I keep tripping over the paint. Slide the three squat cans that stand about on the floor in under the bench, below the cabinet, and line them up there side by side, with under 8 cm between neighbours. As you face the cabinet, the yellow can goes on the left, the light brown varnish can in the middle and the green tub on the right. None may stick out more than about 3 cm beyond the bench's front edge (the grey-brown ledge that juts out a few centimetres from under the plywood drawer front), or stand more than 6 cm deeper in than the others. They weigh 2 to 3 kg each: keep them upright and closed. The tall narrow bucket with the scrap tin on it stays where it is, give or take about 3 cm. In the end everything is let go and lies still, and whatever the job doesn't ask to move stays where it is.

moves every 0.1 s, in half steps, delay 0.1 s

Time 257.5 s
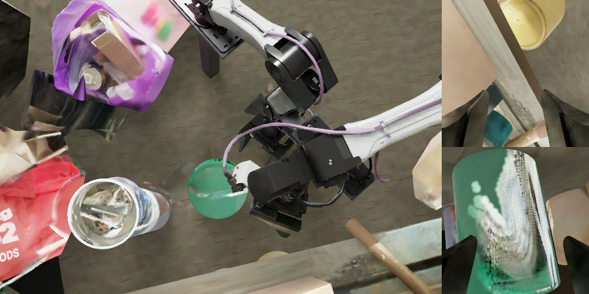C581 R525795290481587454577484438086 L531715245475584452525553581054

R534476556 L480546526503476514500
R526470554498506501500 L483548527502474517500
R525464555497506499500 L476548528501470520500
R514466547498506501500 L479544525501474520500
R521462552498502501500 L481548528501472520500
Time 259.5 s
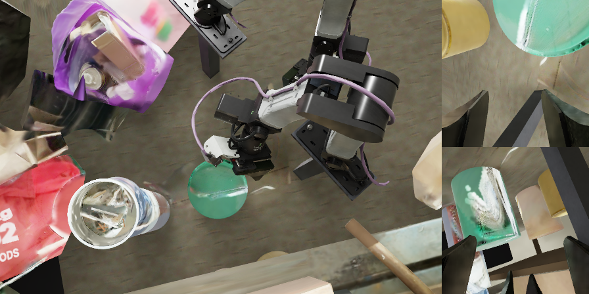C581 R555769322496585447578470446087 L518753276476579443460545580054

R497484511 L476548535503468535500
R495486507497500504500 L480542526502472533500
R497488504 L488526515500480525500
R499488503 L493522508500484521500
R497490504 L496520505499486516500
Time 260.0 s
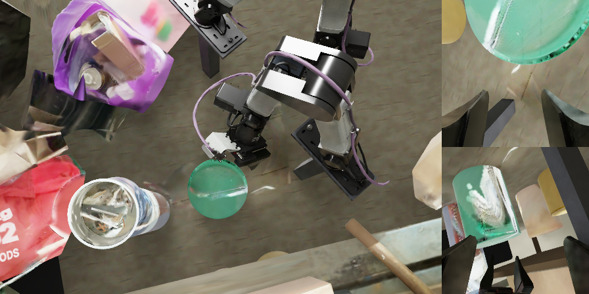C581 R556767324496585447578470446087 L514762283472576441442536573054

R495492503 L499522503498488513500
R495492503 L501520502497490511500
R495492503 L503518501496490509500
R495492503 L503518501496492509500
R496492502 L504518500496492509500
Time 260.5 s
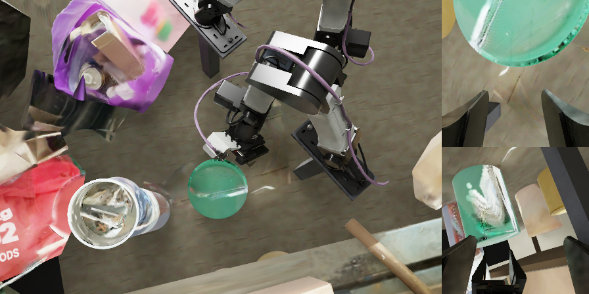C581 R555766324495584447579470446087 L513766285471574440435531569054

R498496501 L506514499497494506500
L506510494496494505500
L507504492495496503500
L509504491
L512502489
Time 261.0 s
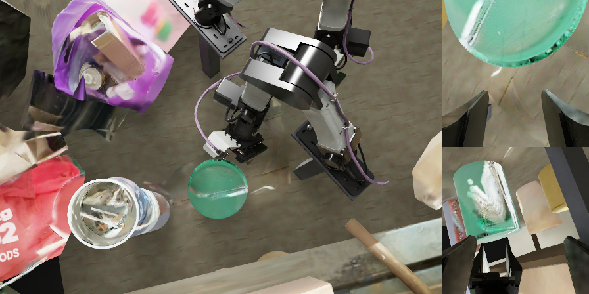C581 R555766325494584446579471446087 L512768286471574439431528567054

L514502488495500498500
L512502489
L512502489
L513502491
L512502493
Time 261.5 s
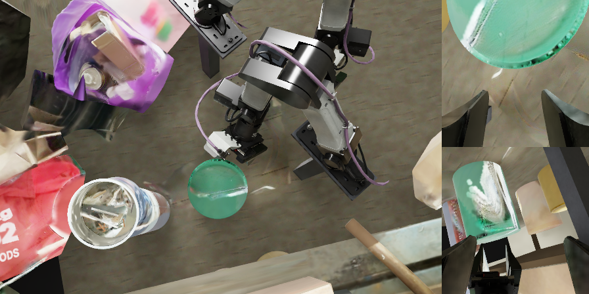C581 R555766325494584446579471446087 L512768286470573438431528566054

L509500495
L505500497
hold
hold
hold
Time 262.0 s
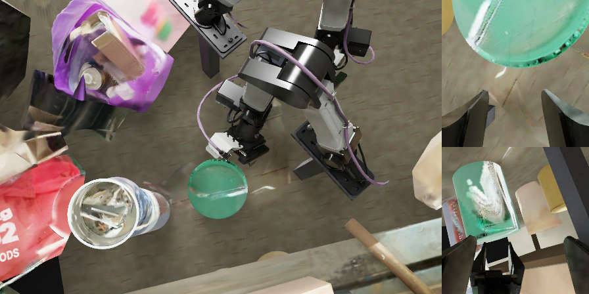C581 R555766325494584446579471446087 L514768285471572437431530566054

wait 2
L497514506500496504500
L495530512501492511500
L489552517500484518500
L474564523502476529500
L457574525504470538500
